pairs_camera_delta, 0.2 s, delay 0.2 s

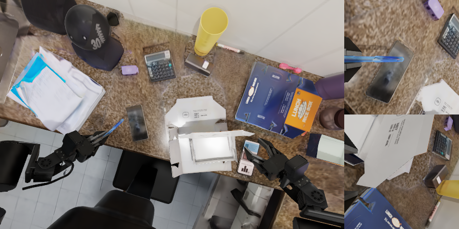R 311 119 572, -36 -58 73, 87 -50 3, 56. L -279 88 614, 46 -36 81, 69 72 -7, 10. Camera 724, 0 -1 -100

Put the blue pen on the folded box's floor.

R: position x=+0 y=+0 z=+0 rotation rx=+0.0 ry=-0.1 rz=+0.0 grip=-1 | L: position x=+65 y=+24 z=-2 rotation rx=-0.4 ry=+2.2 rz=+5.6 grip=-10
